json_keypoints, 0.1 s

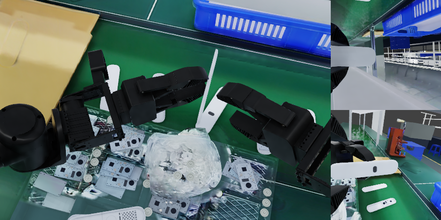R 478 16 264, 45 82 -35, 4 -41 -91, 72. L 533 70 233, 59 -81 5, -10 -1 100, 35. Camera 145 22 762, 50 15 -85, 29 -96 0
{"right": {"points": [424.4, -83.0, 305.8, 476.3, 34.7, 306.1, 479.7, -2.8, 221.9]}, "left": {"points": [463.1, 167.0, 226.7, 530.7, 69.7, 260.5, 536.0, 70.0, 205.4]}}

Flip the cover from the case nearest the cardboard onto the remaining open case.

{"right": {"points": [413.1, -92.7, 302.4, 463.4, 25.2, 315.1, 471.6, -6.0, 227.3]}, "left": {"points": [453.0, 164.1, 234.6, 518.2, 69.2, 275.3, 524.0, 64.8, 231.1]}}
